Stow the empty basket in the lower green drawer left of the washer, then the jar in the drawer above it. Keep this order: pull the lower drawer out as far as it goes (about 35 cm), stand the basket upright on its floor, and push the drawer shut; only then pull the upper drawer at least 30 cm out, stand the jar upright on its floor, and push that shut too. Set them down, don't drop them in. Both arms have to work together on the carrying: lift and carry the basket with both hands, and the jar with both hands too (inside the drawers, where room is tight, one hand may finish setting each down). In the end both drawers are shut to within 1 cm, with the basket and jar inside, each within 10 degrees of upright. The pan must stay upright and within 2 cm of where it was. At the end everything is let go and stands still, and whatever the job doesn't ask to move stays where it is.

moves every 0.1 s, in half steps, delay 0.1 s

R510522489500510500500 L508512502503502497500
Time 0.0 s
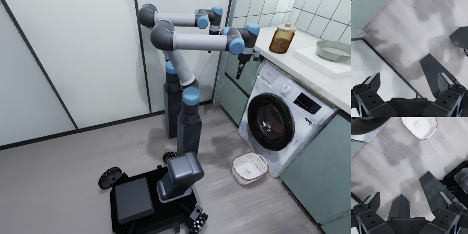C544 R604657507498600499460498409085 L573657603499600500459499409085

R518542478500522500500 L513524506506504494500
R536584455500542500500 L526550511513508487500
R550622436498560499500 L537572516516512482500
R564654420497576501494 L550596522523518476494
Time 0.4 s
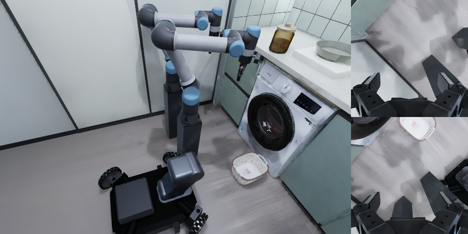C544 R608662504498600499450498413085 L575660604502600503458504409085

R571676410497586501494 L559614525526522471494
R574688402497594501491 L566626530529524468492
R575694398497596501490 L570634531533524464490
R576698396499596502494 L570640531533524464492
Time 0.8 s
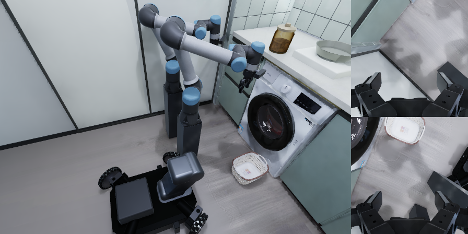C544 R617683493498600499423498437079 L583674608516598513451519415079

R576700396500596500495 L572642532533524464495
R575700398500594500495 L570642531533526464494
R574702400498592499500 L570642531533526464500
R574702400497590501500 L569642533535526465495
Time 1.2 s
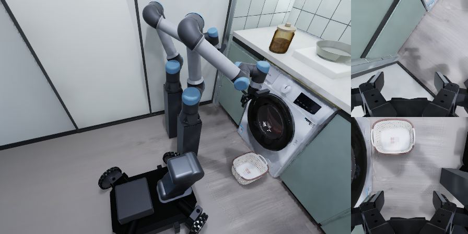C544 R627706480498600499404498471074 L593690611533592523448538424074

R572702401497588501500 L569640533535526465495
R572704401499584502500 L569640533535524465495
R572704401499582502500 L569638533535524465500
R574704402499578502494 L569638535533524464495
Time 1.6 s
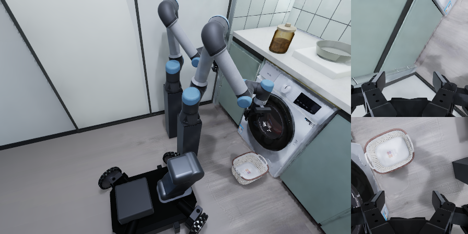C544 R637729469498600499400498507072 L602707615549582531448556436069

R574704402498576499494 L570638536533524464500
R573704404498574499493 L574642537535524465500
R573704404498572499490 L576646539535526463500
R573704404498572499500 L579648542535526463500
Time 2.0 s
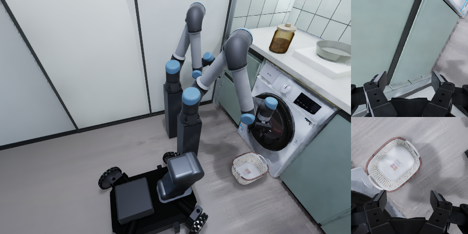C544 R647753457498600499407498538066 L612721618562570535451570448066

R573704404499570502500 L581650543535524463500
R573706406499570502500 L581648543535524463500
R571706405499568502500 L579644542535522465500
R569710409499566502500 L577640540532522466500
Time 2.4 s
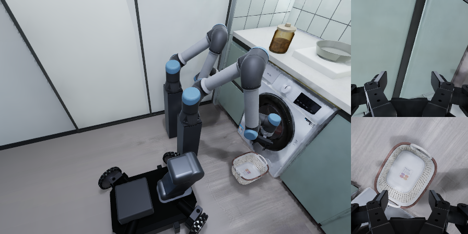C544 R656777445497600499422498563062 L623738623576554537458583464066

R567710410497564501500 L579636540531522468500
R563714417497560501500 L580634539531522468500
R558716420498556499500 L582630539529522468500
R550716430500550500500 L575620535528520471500
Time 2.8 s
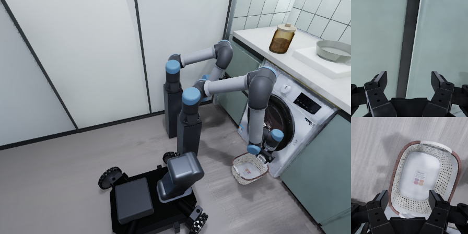C544 R665802434497600499441499581062 L633754627586538535468592478066

R544714436500544500500 L570612531526518473500
R533686450499534502500 L556592527522514478500
R526658460499526502500 L546576521518512483500
R514610475501518503500 L529552516512508489500
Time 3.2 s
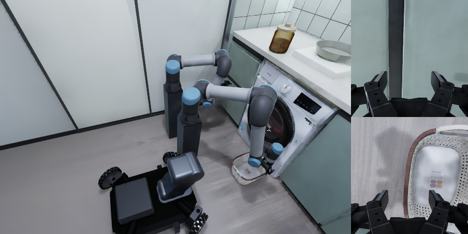C544 R671825427497600499456500590062 L642766631592524532478597490066

R504570487501510503500 L516534509506504494500
R500540494502506501500 L506520506
R496522499 L501512503
R493514502 L497508501
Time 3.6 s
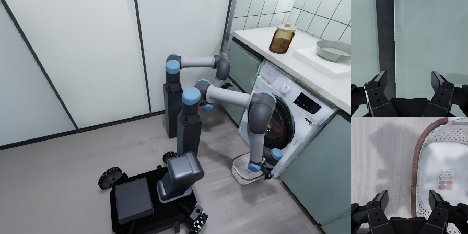C544 R672833425497600499459499591062 L644769632593521531481598493066

R493510502 L497506501
R495506503 L496506501
R496504501 L497504501
hold
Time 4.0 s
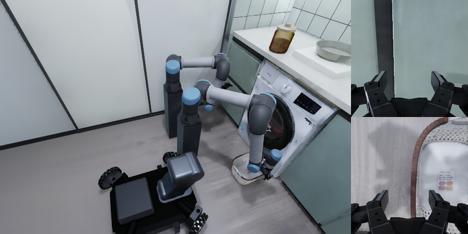C544 R672834425497600500460499592062 L644770632593521531480598493066

hold
hold
hold
R496516505499500502490 L525502506
R492534510499500502490 L550504514
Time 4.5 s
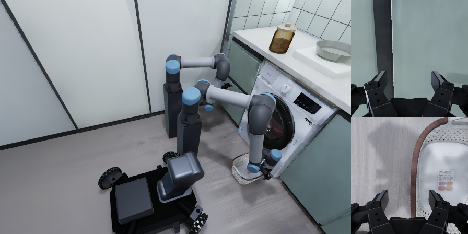C544 R672835425497600500460499592062 L644770632593521531480598493066

R491554510500500500485 L561506518
R491570510500500500485 L567506522
R493572508500500500493 L561502520
R496570505500500500494 L553500517
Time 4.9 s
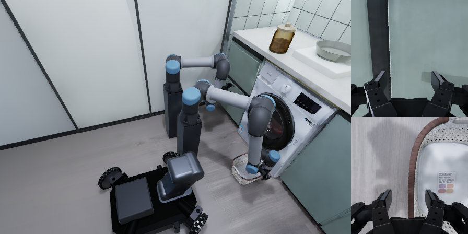C544 R670841426496600500460499592047 L651772634593521531480598493066

R499552504500500500460 L544498512
R501534503500500500460 L537500510
R501518503498500499460 L527502507
R502506501 L520504504
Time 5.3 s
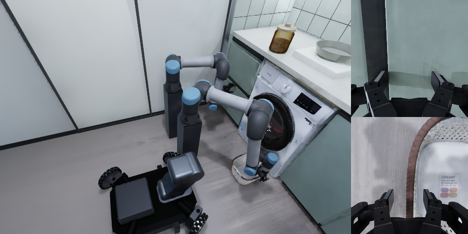C544 R670847426496600500460498592031 L655773636593521531480598493066

R502502501498500499470 L511508504
R502498501500500500485 L506510502
R501498503500498500487 L504512501
R501498503500498500487 L502514501
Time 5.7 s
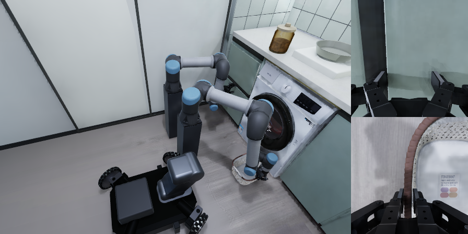C544 R670847426497600500460499592014 L657773636593521531481598493066

R501498503500498500487 L502514501
L500514500
L500514500
L498514499
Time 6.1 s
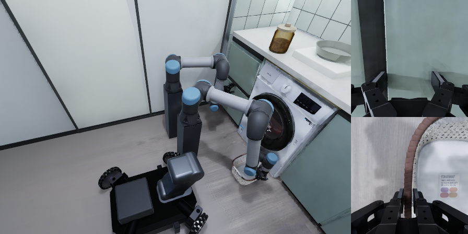C544 R670847426497600500460499592013 L657773636593519531482598493066

L498514499
L498514499
L498514499
L498514499
L490512497
L485512495
L470512490499500508500
L456510486498500512500
L441508481495500522500
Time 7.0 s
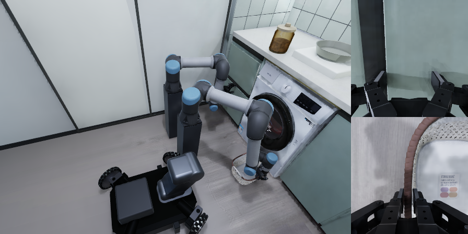C544 R670847427496600500459499591013 L655773636593520531481598493066

L428508477493500529500
L418506473488500536500
L412506472487500540500
L428494477487500540500
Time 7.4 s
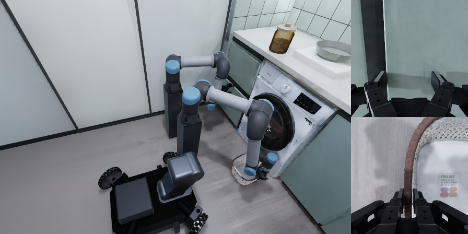C544 R670847427497600500459499591013 L647773633590531530471595490066

L447480483488500538500
L475474492485500548500
L498468499482500555500
L517478506480500561500
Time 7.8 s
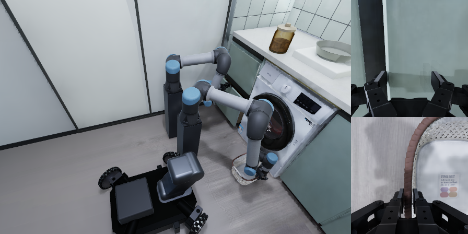C544 R670847427497600500460499591013 L642771631583548527454588485066

L529490509478500567500
L521508507478500567500
L513520504478500567500
L500522500480500563500
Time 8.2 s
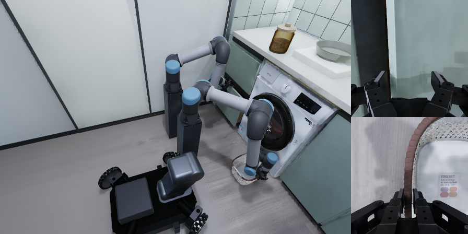C544 R670847427497600500460499591013 L644772632567571522432570478066

L492518498481500559500
L483506494480500555500
L477496493481498551500
L462490488481498551500
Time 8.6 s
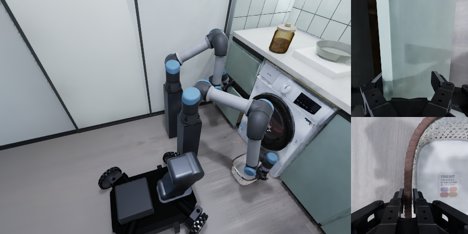C544 R670847427497600500460499591013 L643775632547587515417549473066

L451486484483498551500
L430482477483500553500
L411480471483500553500
L384478462483500553500
